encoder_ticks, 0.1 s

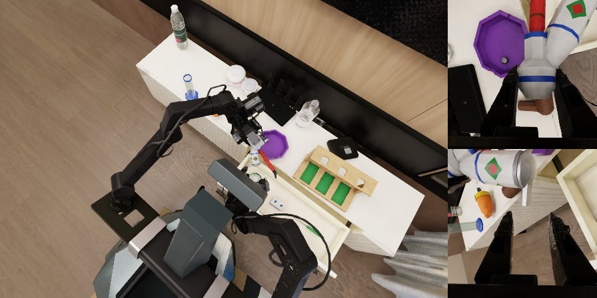R joints 64 111 -51 -46 -46 69, 327 16 298, 79 26 -55, -35 -54 -76, 30. L joints -31 118 -131 58 -9 84, 437 67 324, 12 -49 -86, -91 28 -29, 34. Camera 120 -45 1140, 25 21 -94, 64 -77 0
2778,3310,1465,1520,1527,2829,30,1693,3388,562,2706,1948,3007,34

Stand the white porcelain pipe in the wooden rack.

2785,3207,1593,1435,1593,2864,52,1731,3444,492,2766,1804,2900,0
